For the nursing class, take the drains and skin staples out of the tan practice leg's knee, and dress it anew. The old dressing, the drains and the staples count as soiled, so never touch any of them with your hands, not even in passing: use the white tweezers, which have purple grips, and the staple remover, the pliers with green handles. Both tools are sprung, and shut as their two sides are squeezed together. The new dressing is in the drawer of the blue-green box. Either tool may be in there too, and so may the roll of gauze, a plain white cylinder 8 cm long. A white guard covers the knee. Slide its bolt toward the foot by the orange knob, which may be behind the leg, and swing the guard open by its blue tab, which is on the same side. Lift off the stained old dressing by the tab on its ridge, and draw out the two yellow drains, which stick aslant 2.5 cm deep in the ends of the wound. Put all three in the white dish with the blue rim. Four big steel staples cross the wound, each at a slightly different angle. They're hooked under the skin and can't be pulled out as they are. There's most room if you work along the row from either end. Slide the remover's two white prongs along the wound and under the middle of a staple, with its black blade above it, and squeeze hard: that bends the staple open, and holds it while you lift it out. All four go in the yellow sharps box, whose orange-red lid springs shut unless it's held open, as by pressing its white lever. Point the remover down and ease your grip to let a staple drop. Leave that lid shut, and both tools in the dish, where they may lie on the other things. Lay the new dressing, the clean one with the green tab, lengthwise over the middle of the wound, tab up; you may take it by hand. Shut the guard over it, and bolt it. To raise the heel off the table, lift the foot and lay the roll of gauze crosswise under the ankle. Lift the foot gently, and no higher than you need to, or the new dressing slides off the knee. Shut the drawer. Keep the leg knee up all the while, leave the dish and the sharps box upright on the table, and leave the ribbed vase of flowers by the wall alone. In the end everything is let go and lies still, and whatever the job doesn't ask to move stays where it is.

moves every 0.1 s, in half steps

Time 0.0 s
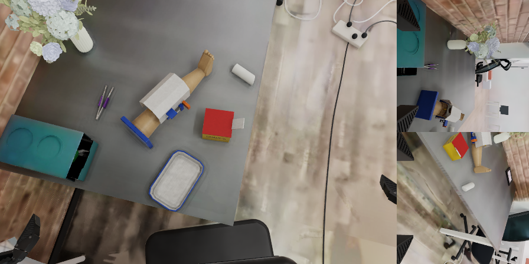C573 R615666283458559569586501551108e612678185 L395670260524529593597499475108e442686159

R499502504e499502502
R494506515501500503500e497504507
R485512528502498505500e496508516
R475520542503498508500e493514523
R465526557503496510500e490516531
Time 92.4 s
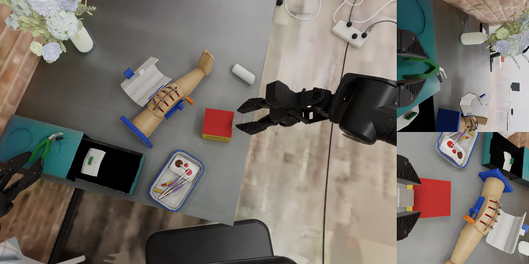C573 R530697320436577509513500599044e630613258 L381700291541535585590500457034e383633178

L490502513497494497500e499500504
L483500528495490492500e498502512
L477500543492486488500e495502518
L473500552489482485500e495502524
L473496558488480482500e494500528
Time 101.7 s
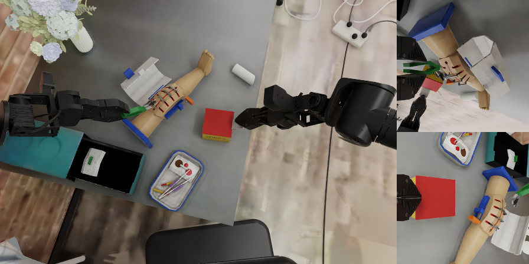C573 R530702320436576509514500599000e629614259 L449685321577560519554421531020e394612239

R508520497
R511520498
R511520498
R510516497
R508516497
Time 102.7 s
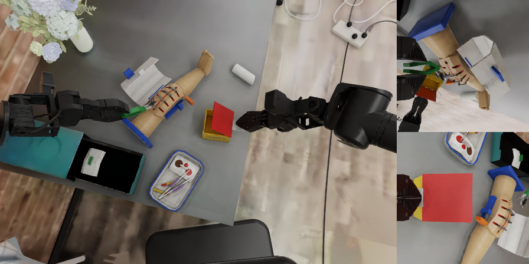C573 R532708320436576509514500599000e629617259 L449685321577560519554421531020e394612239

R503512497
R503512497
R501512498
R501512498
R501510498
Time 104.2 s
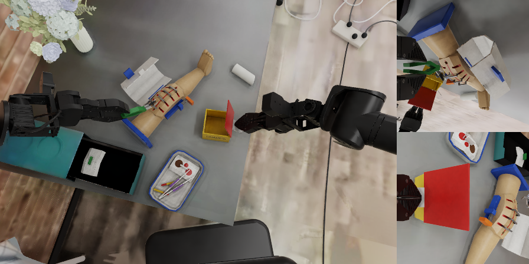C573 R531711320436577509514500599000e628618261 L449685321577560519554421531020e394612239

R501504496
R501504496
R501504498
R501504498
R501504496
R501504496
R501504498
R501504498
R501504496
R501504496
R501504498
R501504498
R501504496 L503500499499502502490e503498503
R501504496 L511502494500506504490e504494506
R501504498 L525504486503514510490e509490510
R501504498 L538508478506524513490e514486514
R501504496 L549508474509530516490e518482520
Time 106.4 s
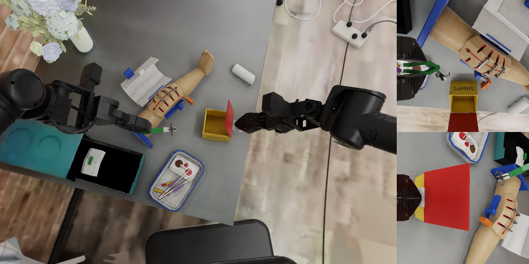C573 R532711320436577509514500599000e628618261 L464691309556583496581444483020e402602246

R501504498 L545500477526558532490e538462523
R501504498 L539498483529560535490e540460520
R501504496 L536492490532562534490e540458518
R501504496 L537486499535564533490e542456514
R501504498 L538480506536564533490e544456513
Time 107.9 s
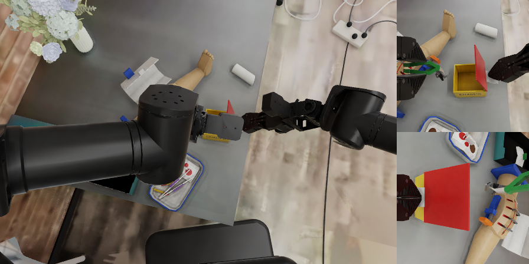C573 R532711320436577509514500599000e628618261 L496674315503589546479545413020e431577252

R501504496 L532484495512522509490e516488498
R501504498 L521490495509514505490e511494500
R501504498 L512494496503506503490e504498500
R501504496 L504496501
R501504496 L504498501
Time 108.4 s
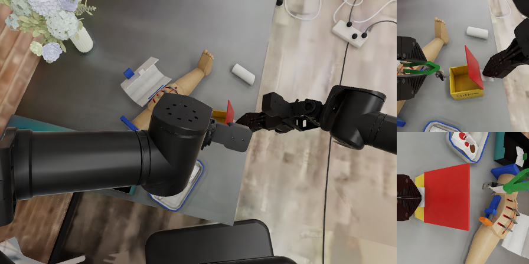C573 R532711320436577509514500599000e628618261 L499672314504587549470548418020e433576252

R501504498
R501504498
R501504496
R501504496
R501504498
R501504498
R501504496
R501504496
R501504498
R501504498
R501504496
R501504496 L501504503502504501490e497504501
R501504498 L506512511506512502490e498508506
R501504498 L514526514509522505490e498516512
R501504496 L517540511512530509490e498522516
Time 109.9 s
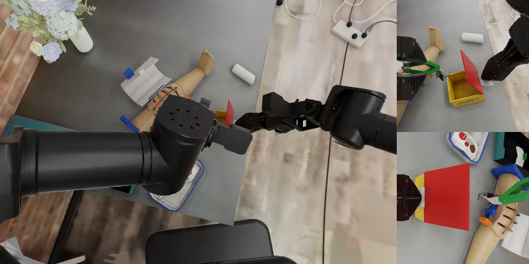C573 R532711320436577509514500599000e628618261 L502674318508583555459553425020e433578253

R501504496 L525550501513538510490e497526518
R501504498 L531552491512542509490e497526518
R501504498 L531550482508538507490e498526516
R501504496 L526542478504530506490e499522514
R501504496 L514532480502518505490e501514509
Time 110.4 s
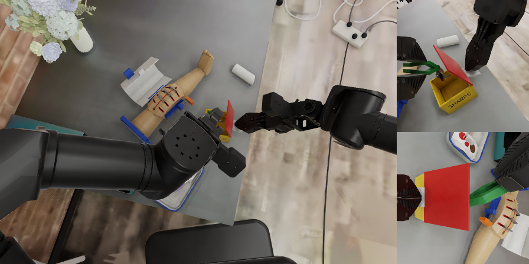C573 R532711320436577509514500599000e628618261 L510683316521578559436556448020e432583257

R501504498 L504516489499508502490e500506504
R501504498 L500506496
R501504496 L496502499
R501504496 L496502500
R501504498
R501504498
R501504496
R501504496
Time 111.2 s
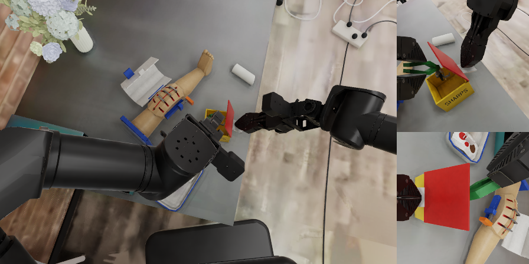C573 R532711320436577509514500599000e628618261 L511685315522579558434555449019e432584257

R501504498
R501504498
R501504496
R501504496
R501504498
R501504498
R501504496 L500500500500500500515
R501504496 L500500500500500500515
R501504498 L500500500500500500512
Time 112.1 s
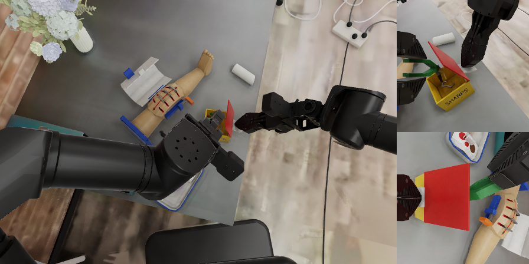C573 R532711320436577509514500599000e628618261 L510685315522579558434555449029e432584257

R501504498
R501504496
R501504496
R501504498
R501504498
R501504496
R501504496
R501504498
R501504498
R501504496
R501504496
R501504498
R501504498
R501504496
R501504496
R501504498
R501504498
R501504496 L499498502502500501500e502498501
R501504496 L496494511506502502500e501498498
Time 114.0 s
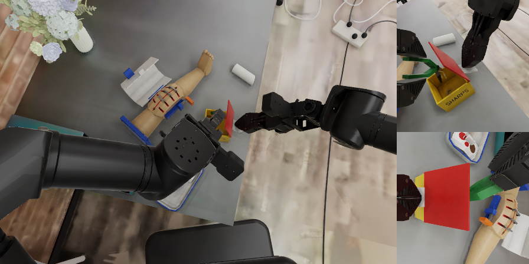C573 R532711320436577509514500599000e628618261 L510685316522578558434556450034e432584257

R501504498 L494490521511506504500e499496497
R501504498 L490486531516510504500e498492495
R501504496 L488482536519514505500e495490492
R501504496 L482478542522516509500e495488490
R501504498 L481474544526518510500e494488489
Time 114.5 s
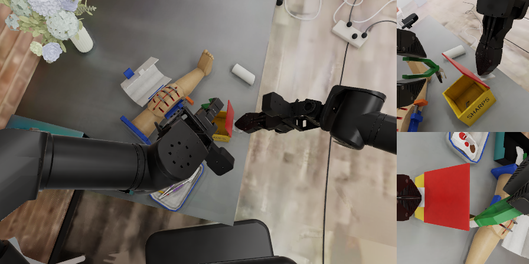C573 R532711320436577509514500599000e628618261 L508679325526568569426559469034e431582255

R501504498 L478470545528520511500e492486486
R501504496 L478470541529522513500e491484486
R501504496 L475470536530526516500e491484484
R501504498 L477472527527528519500e490482481
R501504498 L473476520526528521500e488482480
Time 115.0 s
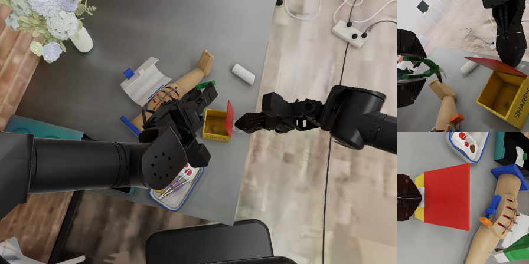C573 R532711320436577509514500599000e628618261 L504671334536552577415552504034e429578251

R501504496 L473478513526532521500e488482480
R501504496 L471486504523532524500e487482478
R501504498 L467492498522532526500e487482478
R501504498 L468498488520532525500e489484479
R501504496 L462506481516530525500e490484477
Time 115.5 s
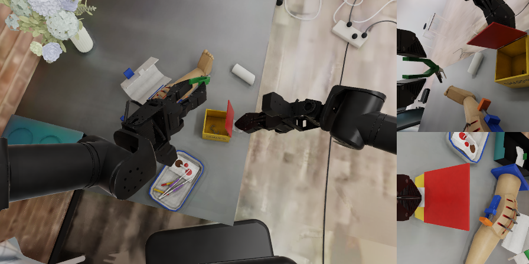C573 R532711320436577509514500599000e628618261 L499668334549545575413531538034e426574247

R501504496 L460512476513530527500e488484476
R501504498 L457516473511528526500e490486477
R501504498 L456520470510526525500e489486479
R501504496 L457520468508524524500e491488479
R501504496 L458522471505522521500e491488479
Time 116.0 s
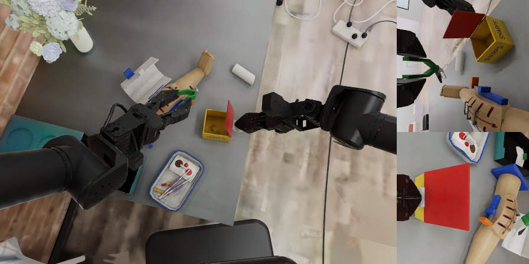C573 R532711320436577509514500599000e628618261 L489672325557551564423505564034e424570241

R501504498 L460520471504518519500e492490482
R501504498 L463518475502514518500e493492484
R501504496 L469514480501512513500e494494487
R501504496 L478510485501508509500e497496492
R501504498 L486508492500504504500e498498495
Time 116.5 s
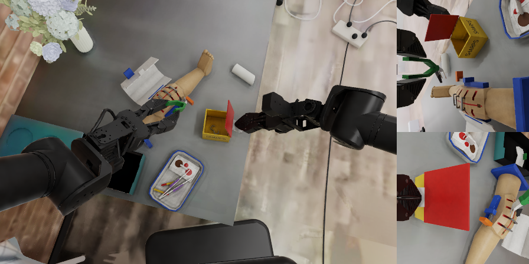C573 R532711320436577509514500599000e628618261 L482676320558557558431496572034e422568238

R501504498 L497502497e499500497
R501504496
R501504496
R501504498
R501504498
R501504496
R501504496
R501504498
R501504498
R501504496
R501504496
R501504498
R501504498
R501504496
R501504496 L501498503502502501500e500500500
R501504498 L503492508506504502500e499502502
R501504498 L508484518510508502500e495506502
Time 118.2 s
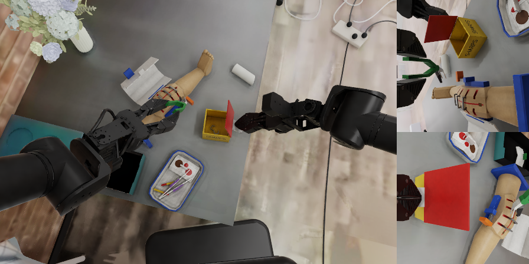C573 R532711320436577509514500599000e628618261 L482676319558557558433494574034e422568237

R501504496 L513474527515514499500e492510505
R501504496 L516468532519518501500e489514506
R501504498 L515466534523522502500e486516508
R501504498 L517460533526524504500e484518509
R501504496 L514460531528526505500e482520508
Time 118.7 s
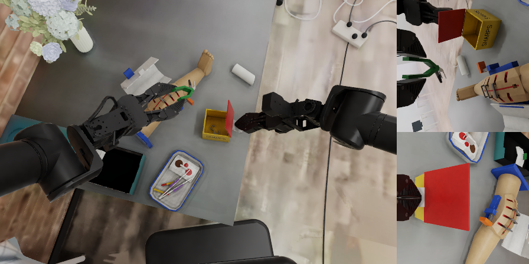C573 R532711320436577509514500599000e628618261 L487667327569547555450475583034e418572239

R501504496 L513458528530528505500e481522510
R501504498 L507464526531530508500e479526509
R501504498 L503470520532532510500e479528509
R501504496 L494478515534532513500e477528508
R501504496 L486488508531532514500e478528507
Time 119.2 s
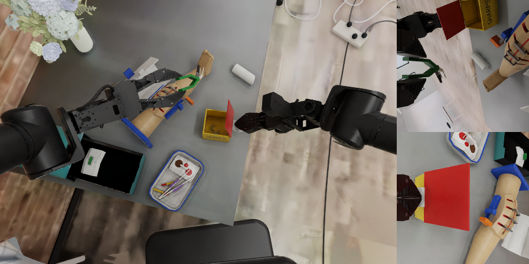C573 R532711320436577509514500599000e628618261 L489659330580539545480447583034e413578241

R501504498 L480498503530530518500e478530507
R501504498 L470510499528530522500e477530504
R501504496 L460518497525530523500e479530505
R501504496 L450530496521528523500e479530505
R501504498 L443540493518524524500e480530503
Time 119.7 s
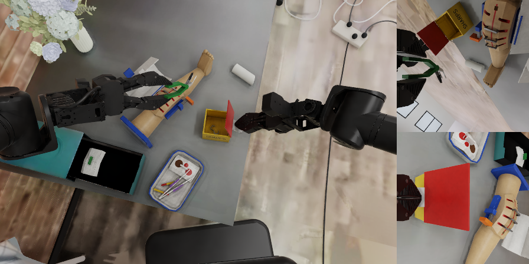C573 R532711320436577509514500599000e628618261 L479664327582548531515430569034e407586242

R501504498 L437546491518522526500e482528502
R501504496 L433548491514520525500e483526500
R501504496 L430548492512518524500e485524501
R501504498 L430550492508514524500e487522499
R501504498 L435544492507512522500e487518499
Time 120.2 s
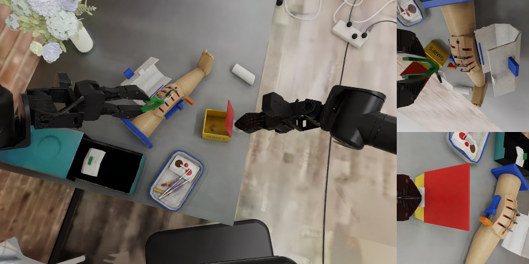C573 R532711320436577509514500599000e628618261 L462678323574564522543430557034e403591242

R501504496 L441538492505510519500e490516498
R501504496 L450530496502508516500e492514499
R501504498 L463522496502506511500e496510500
R501504498 L478514500502502505500e497506501
R501504496 L491504501e498502499
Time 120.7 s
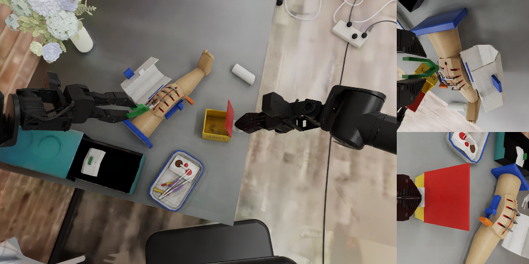C573 R532711320436577509514500599000e628618261 L453684322568571520554434552034e402594242

R501504496 L496502500
R501504498
R501504498
R501504496
R501504496
R501504498
R501504498
R501504496
R501504496
R501504498
R501504498
R501504496
R501504496
R501504498 L503512503
R501504498 L503522508498502499500
R501504496 L503520508
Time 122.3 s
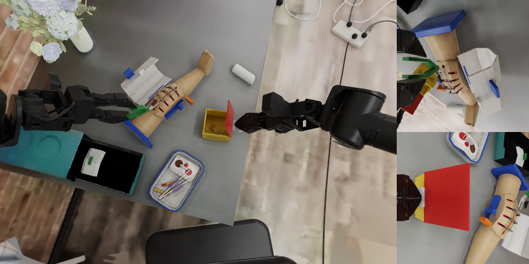C573 R532711320436577509514500599000e628618261 L452686322568571519553434553034e402596243

R501504496 L504510506e484526496
R501504498 L505506504e479524488
R501504498 L507502503
R501504496 L508502501
R501504496 L504502501
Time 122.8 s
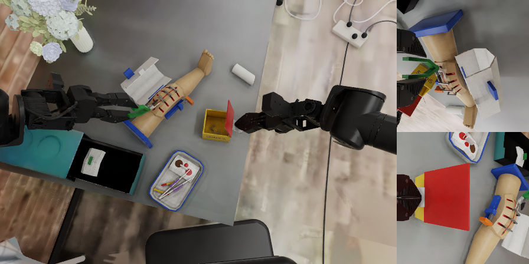C573 R532711320436577509514500599000e628618261 L453688323568571519554434553034e400600243

R501504498 L506500502
R501504498 L507500505
R501504496 L510500508e497508501
R501504496 L513498511e499508502
R501504498 L515496512
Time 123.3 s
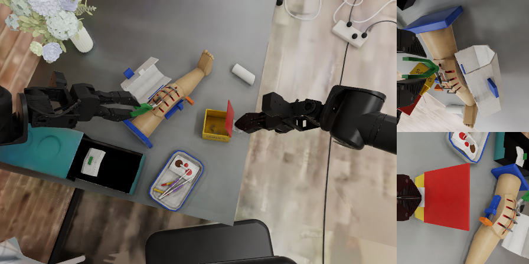C573 R532711320436577509514500599000e628618261 L455688325568571519554434553034e400601243

R501504498 L513496511
R501504496 L513496511
R501504496 L509496510
R501504498 L507496505
R501504498 L503496503502500501466
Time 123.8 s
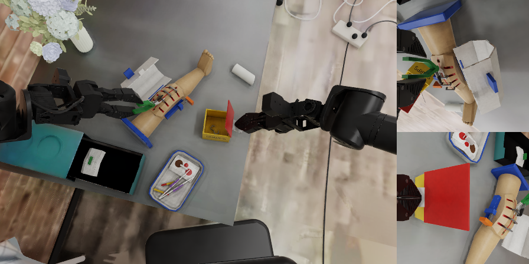C573 R532711320436577509514500599000e628618261 L456688327568571519554434553030e401601245

R501504496 L504498501500500500466
R501504496 L504498500500500500474
R501504498 L504498500500500500481
R501504498 L503498499500502500481
R501504496 L502496501500502500481
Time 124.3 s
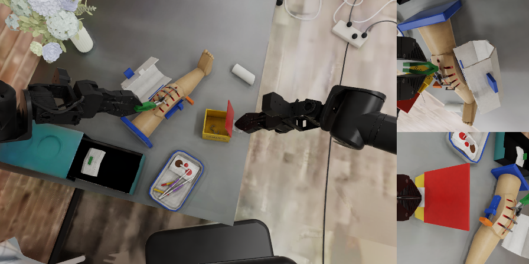C573 R532711320436577509514500599000e628618261 L456688327568571519554434553019e401601245

R501504496 L502498501
R501504498 L504498501
R501504498 L504492501
R501504496 L502488501
R501504496 L503478499
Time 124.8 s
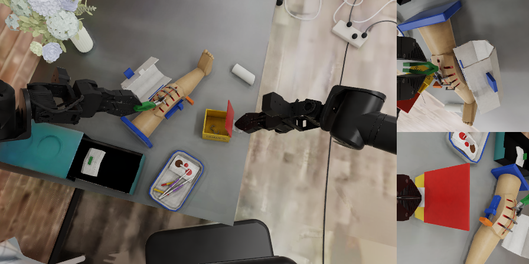C573 R532711320436577509514500599000e628618261 L456687327568571519554434552019e401601245

R501504498 L503468499
R501504498 L501466498
R501504496 L498468495
R501504496 L500480496
R501504498 L501492498
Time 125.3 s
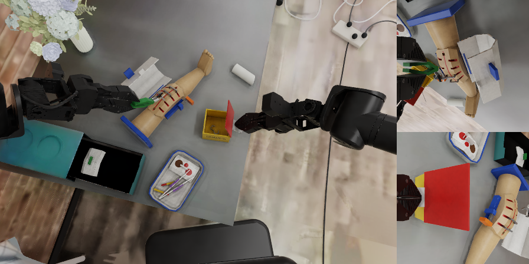C573 R532711320436577509514500599000e628618261 L456680327568571519554434552019e401598243

R501504498
R501504496
R501504496
R501504498
R501504498
R501504496
R501504496
R501504498
R501504498
R501504496
R501504496
R501504498
R501504498 L502498505502498501490e499500497
R501504496 L507492520502494501490e500498500
R501504496 L515484538502490501490e503498503
R501504498 L524476554503486503490e504498506
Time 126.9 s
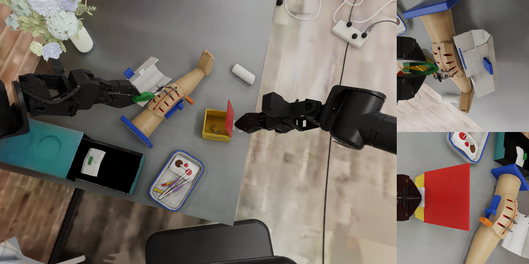C573 R532711320436577509514500599000e628618261 L456679330567571522552434554019e401598242

R501504498 L531474559500482504490e506498507
R501504496 L535468559497478501490e506496507
R501504496 L536466551491476501490e508496507
R501504498 L539466539485476501490e508496507
R501504498 L543466523481476499490e510496508
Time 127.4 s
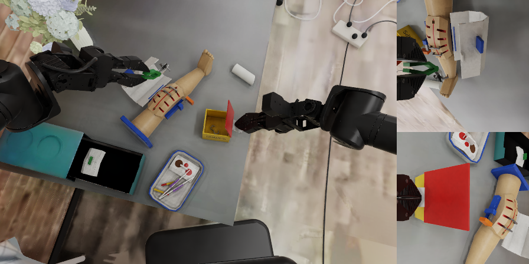C573 R532711320436577509514500599000e628618261 L464671344558575531539441571019e403597244

R501504496 L546470503475476499490e508496507
R501504496 L548474480468480498490e508496507
R501504498 L551476462463484496490e508496507
R501504498 L550478449463488496490e508496507
R501504496 L547480439463490496490e507496505
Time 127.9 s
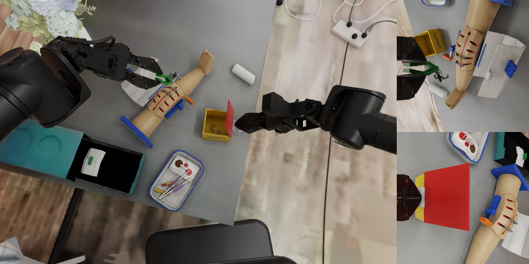C573 R532711320436577509514500599000e628618261 L474665336555582515524467591019e404596245

R501504496 L544480436467494496490e505496504
R501504498 L538482440474498496490e504498501
R501504498 L528486451479498498490e503498503
R501504496 L516492470487500499490e503500503
R501504496 L508496490e501500503
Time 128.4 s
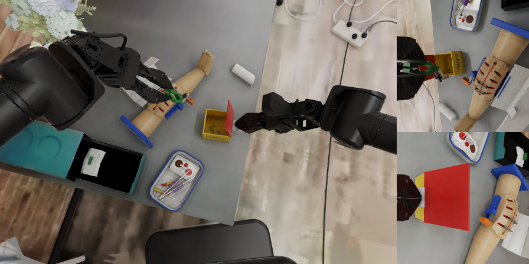C573 R532711320436577509514500599000e628618261 L480662324557582501521485597019e405595246

R501504498
R501504498
R501504496
R501504496
R501504498
R501504498
R501504496
R501504496
R501504498
R501504498
R501504496
R501504496
R501504498
R501504498 L502506505494494500490e508500507
R501504496 L511524517482482502490e532500529
R501504496 L526546527468470505490e564502557
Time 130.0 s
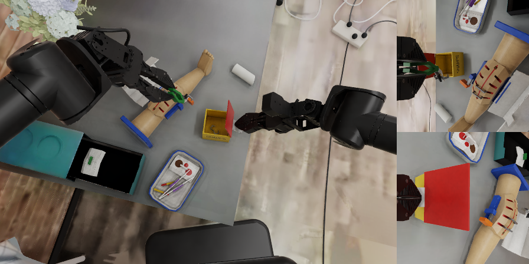C573 R532711320436577509514500599000e628618261 L482665326556583498512495599019e410595250

R501504498 L546564526457462507490e591510574
R501504498 L564572512450458508490e611520578
R501504496 L581572491448460508490e619528570
R501504496 L589562475450466506490e615534557
R501504498 L579546468460474504490e594532539
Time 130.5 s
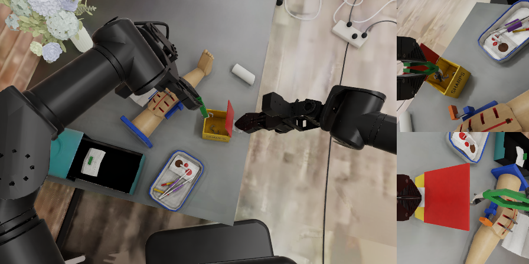C573 R532711320436577509514500599000e628618261 L499680325555582481481535592019e435600266

R501504498 L552526477476484501490e559522521
R501504496 L517510494490492503490e523510507
R501504496 L499504502
R501504498
R501504498
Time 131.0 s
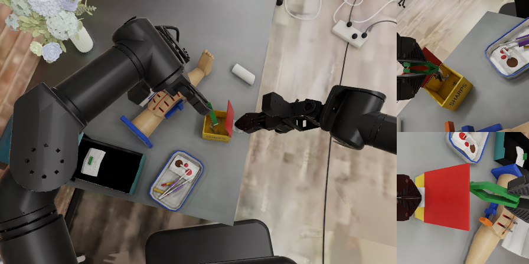C573 R532711320436577509514500599000e628618261 L506684322555580476474544586019e443603269

R501504496
R501504496
R501504498
R501504498
R501504496
R501504496
R501504498
R501504498
R501504496
R501504496
R501504498 L504502501
R501504498 L509502504499500504490
R501504496 L513504505
R501504496 L511504504500502504490
R501504498 L505504504500500504490
R501504498 L506502502
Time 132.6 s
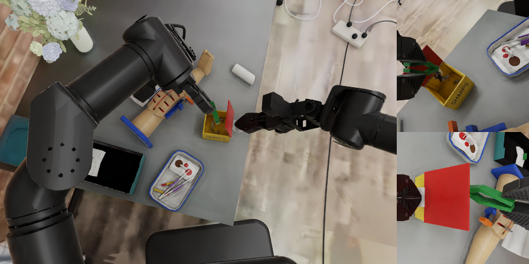C573 R532711320436577509514500599000e628618261 L508684323553581475473544586019e447603269

R501504496 L502502501499500502515e505512504
R501504496 L500502500497500501515e501512503
R501504498 L507498498498500499513
R501504498 L502500501500500500505
R501504496
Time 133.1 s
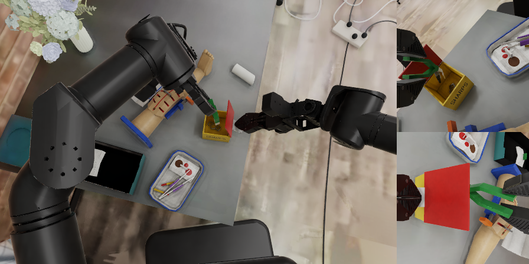C573 R532711320436577509514500599000e628618261 L508685323552581475473544585034e448605270

R501504496
R501504498
R501504498
R501504496
R501504496
R501504498
R501504498
R501504496 L496488500
R501504496 L491476501
R501504498 L490474503
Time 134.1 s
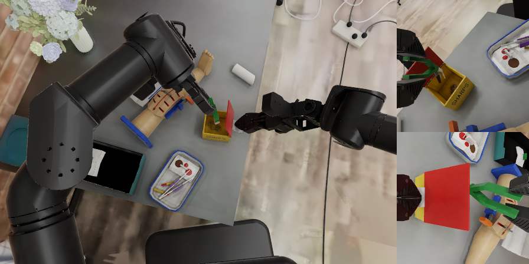C573 R532711320436577509514500599000e628618261 L508682323553581475473544586035e447604269

R501504498 L493486502
R501504496 L496496500
R501504496
R501504498
R501504498
R501504496
R501504496
R501504498
R501504498
R501504496
R501504496
R501504498
R501504498
R501504496 L497500503503500499500e494500500
R501504496 L489502511508506497500e481504499
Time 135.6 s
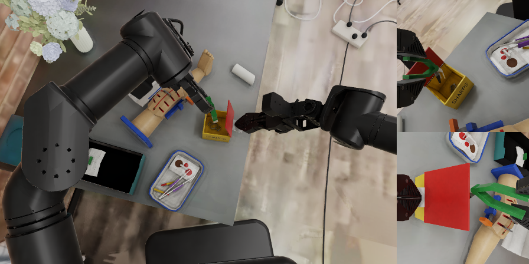C573 R532711320436577509514500599000e628618261 L506681324552582476473543586035e445603269

R501504498 L483504521514512492500e465512497
R501504498 L477506527520518488500e448520495
R501504496 L469506531525522486500e431526490
R501504496 L462500532532526484500e420530484
R501504498 L459492529537530482500e413532475
